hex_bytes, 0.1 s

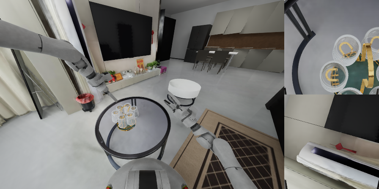R 188 354 511, -56 -37 74, 0 89 45, 110. L -252 386 561, 22 91 35, 71 9 -70, 109. Base. Camera 696, 0 54 84, 100 1 0

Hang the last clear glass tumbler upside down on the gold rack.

done
